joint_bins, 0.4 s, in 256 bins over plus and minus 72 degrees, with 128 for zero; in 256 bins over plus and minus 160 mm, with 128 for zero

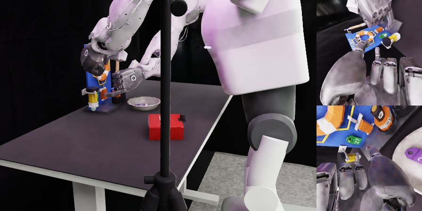R joints 97 6 -60 66 -140 -2 -33, 560 76 82, 90 -5 -44, -14 -97 -18, 39, tips -54 -71 197, -49 -119 197, -28 -78 95, -8 -81 90, 11 -88 80. L joints 125 -46 -60 92 -2 -13 -2, 534 184 214, 8 -83 -55, 70 44 -56, 27, tips -49 81 190, -47 117 190, -28 84 91, -7 86 85, 10 93 75. Camera -27 1183 391, 30 -91 -28, -95 -31 0

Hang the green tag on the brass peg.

141 121 136 162 127 150 123 113 128 128 128 128 128 128 128 128 128 128 128 128 128 128 128 128 128 128 128 128 128 128 78 128 128 128 128 128 128 128 128 128 128 128 128 128 128 128
